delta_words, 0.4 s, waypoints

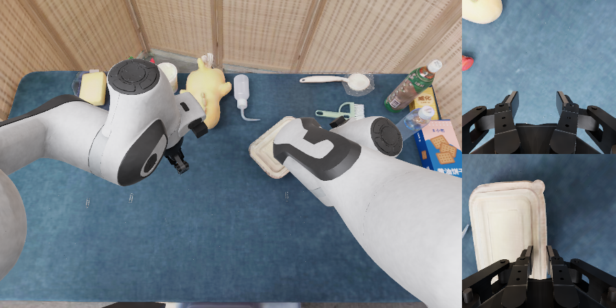R 201 755 274, -20 95 22, 62 30 -73, 17. L -131 662 243, -1 100 0, 56 1 -83, 49. Camera 833, 1 93 36, 100 -1 0

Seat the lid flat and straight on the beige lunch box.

R right 1 down 6 away 10 tipaway 1 ccw 1 close 17 L right 0 open 1
